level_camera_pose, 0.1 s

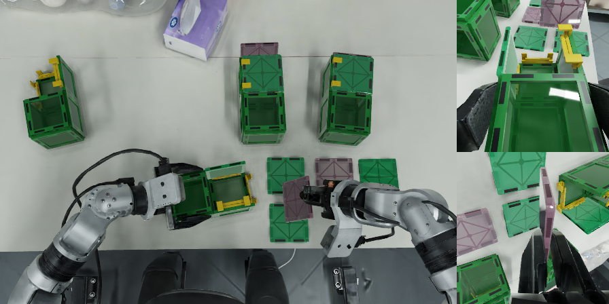R 137 762 108, -48 85 21, -88 -48 -5, 6. L -47 781 113, 87 47 17, 19 1 -98, 81. Camera 860, 0 97 24, 100 0 0
R534690277452585521412452495006 L488695278587547517519501402081

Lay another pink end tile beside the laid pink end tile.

R539692275444580522418443497000 L486698279585550518522498403066
